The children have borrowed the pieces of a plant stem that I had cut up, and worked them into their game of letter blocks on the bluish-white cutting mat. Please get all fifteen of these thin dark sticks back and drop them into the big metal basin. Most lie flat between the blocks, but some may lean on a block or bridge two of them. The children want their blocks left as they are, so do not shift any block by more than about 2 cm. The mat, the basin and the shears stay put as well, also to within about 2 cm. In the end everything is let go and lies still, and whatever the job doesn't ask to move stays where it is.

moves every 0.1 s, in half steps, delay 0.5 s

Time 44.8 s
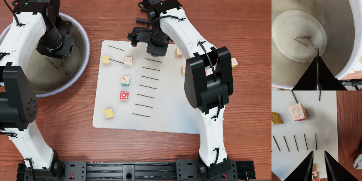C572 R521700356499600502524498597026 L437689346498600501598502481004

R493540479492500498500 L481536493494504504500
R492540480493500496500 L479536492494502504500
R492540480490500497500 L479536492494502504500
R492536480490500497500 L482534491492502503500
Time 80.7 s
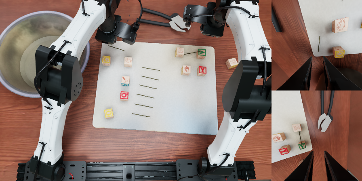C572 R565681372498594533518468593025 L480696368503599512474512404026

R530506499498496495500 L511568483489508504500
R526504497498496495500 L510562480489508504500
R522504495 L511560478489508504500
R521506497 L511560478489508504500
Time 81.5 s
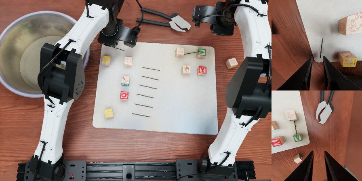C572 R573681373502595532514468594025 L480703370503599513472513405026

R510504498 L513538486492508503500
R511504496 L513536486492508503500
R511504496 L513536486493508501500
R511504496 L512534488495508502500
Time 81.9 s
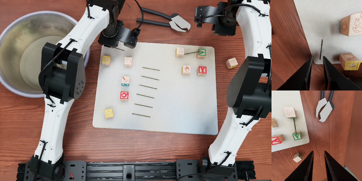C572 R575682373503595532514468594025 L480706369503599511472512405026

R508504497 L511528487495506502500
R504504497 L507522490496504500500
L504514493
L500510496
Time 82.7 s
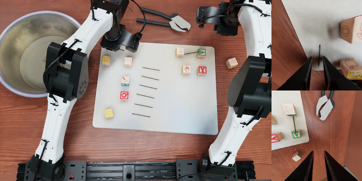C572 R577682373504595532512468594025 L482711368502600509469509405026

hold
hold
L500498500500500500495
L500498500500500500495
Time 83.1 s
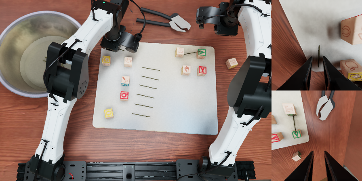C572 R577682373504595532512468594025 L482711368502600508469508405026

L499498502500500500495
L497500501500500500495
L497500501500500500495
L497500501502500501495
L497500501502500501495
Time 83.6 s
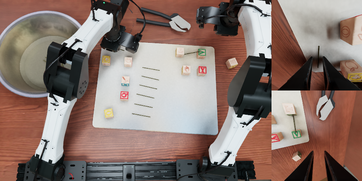C572 R577682373504595532512468594025 L482712368502600508469508405023

L497500501501500503495
L497500501499500502495
L497500501502500501495
L503478513505500498495
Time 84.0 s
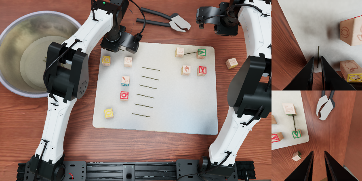C572 R577682373504595532512468594025 L482712368502600508469508405016

L506454521511500496495
L505416516511500496500
L505378513511500496500
L505388516513500497500
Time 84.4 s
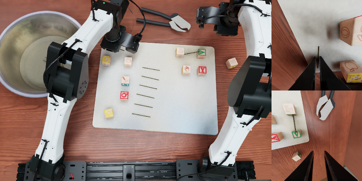C572 R577682373504595532512468594025 L482712368502600508469508405007

L508414524516500495508
L505442516513500495500
L505448512511500496500
L504450511511500496500
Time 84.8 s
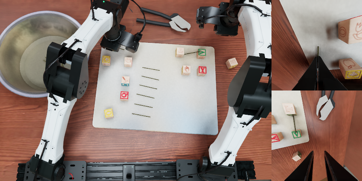C572 R577682373504595532512468594025 L482709367502600507469507405003

L505448512511500496500
L505452512511500496500
L504460511510500498500
L502478505
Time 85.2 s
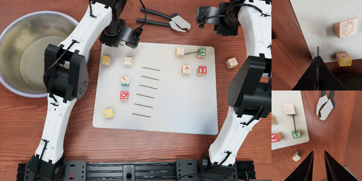C572 R577682373504595532512468594025 L482703368502600508469508405004

L500496500
L499506497
L499506497
L499506497
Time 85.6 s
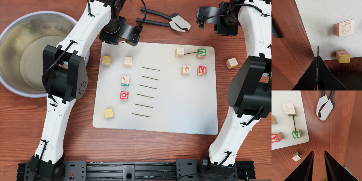C572 R577682373503595532512468594025 L483698369504599511469512406004

L501506498
L501506498
L501506498
L500506500
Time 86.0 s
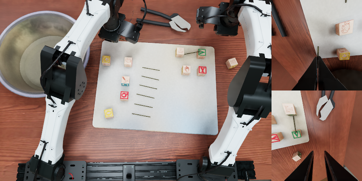C572 R577682373503595532512468594025 L483696370504599514469514406004

L498506499
L500506500
L484462488502494501500
L469420478506488501500
L445382471508480502500
L428360469511474501500
L417396475507468499500
L408436484503466499500
L403478479495464497500
L406500474488464497500
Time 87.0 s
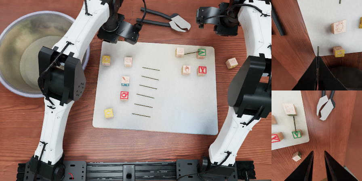C572 R577682373503595532512468594025 L481690367502599513470513406004

L407508472487464494500
L409510473489464490500
L414512471490464488500
L421526475492464489500
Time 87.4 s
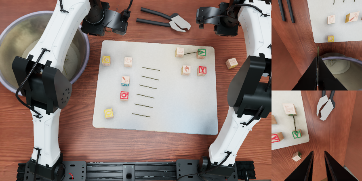C572 R577682373503595532512468594025 L472672363501598519480518404004

L428538478494464490500
L433548478494464490500
L436556480494464490500
L441562480493464492500
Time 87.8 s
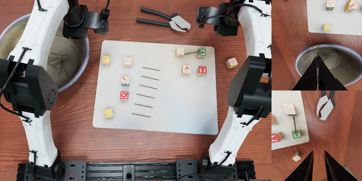C572 R577682373503595532512468594025 L454674359499599511500511401004

L449560482495468493500
L465542485496474494500
L473536487496478494500
L476532490498480495500
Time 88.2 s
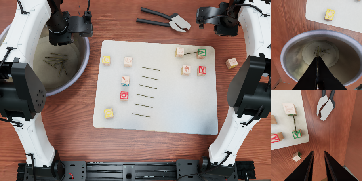C572 R577682373503595532512468594025 L442680356499600507517507402004

L475536488496480494500
L477534489496482494500
L481532489496484494500
L485530490496486494500
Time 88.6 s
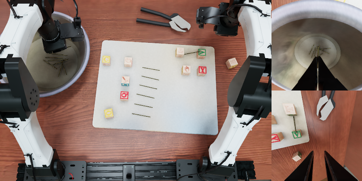C572 R577682373503595532512468594025 L435689354500600505530505405004

L486530488496488494500
L485530490495488496500
L486532488495488496500
L486532488495488496500
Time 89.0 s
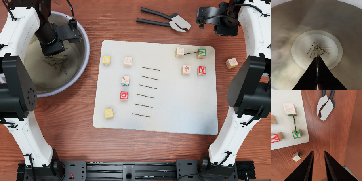C572 R577682373503595532512468594025 L431693353500600505537504407004

L488530488495490496500
L490526488495490496500
L494522490495492496500
L494520490495492496500
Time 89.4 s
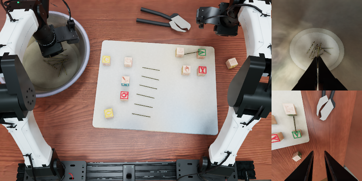C572 R577682373503595532512468594025 L430694353500600505539504408004

L493520492495494496500
L493520492495494496500
L495518493495496496500
L499516493495496496500
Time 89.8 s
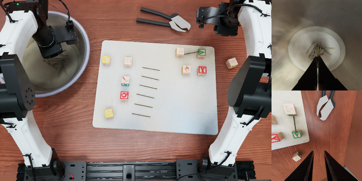C572 R577682373503595532512468594025 L429696353500600505542504409004

L502514496
L503512499
L500506500
hold
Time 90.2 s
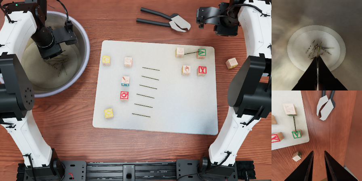C572 R577682373503595532512468594025 L428697352501600504544504410004

hold
hold
L520468501505508503524
L538440501510514503524
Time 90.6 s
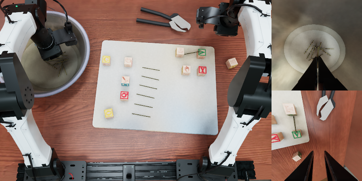C572 R577682373503595532512468594025 L428698352502600503545502411004

L560406478510522503512
L580374459509528504500
L588368447509530504500
L588384443507530504500
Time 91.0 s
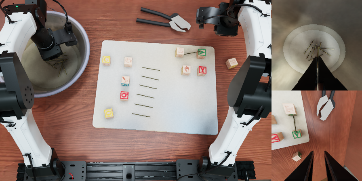C572 R577682373503595532512468594025 L428699352502600502545501411009

L579418448505526503500
L573442451505522503500
L567458450505518503500
L567474441503516504500
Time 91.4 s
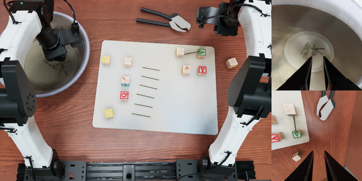C572 R577682373503595532512468594025 L437689346503600500537499407027

L569482440503516504500
L569486440503514504500
L568492444505514504500
L568498449507514504500
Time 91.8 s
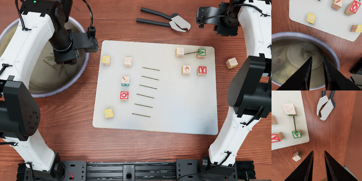C572 R577682373503595532512468594025 L451679338503600500523499403027

L568502453508514502500
L565504454507512504500
L565506454507512504500
L565506454508512502500
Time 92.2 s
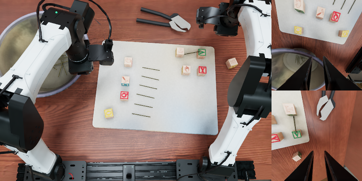C572 R577682373503595532512468594025 L463679328502600497514496401027

L565508454508512502500
L563510453508512502500
L562512455508512502500
L560518454508512502500
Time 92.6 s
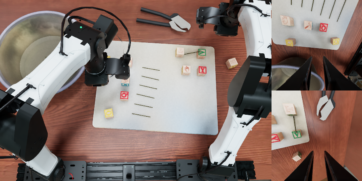C572 R577682373503595532512468594025 L475683320500600496505496400027

L558524455505512503500
L554528453505512504500
L553538455502512505500
L552544457502512505500
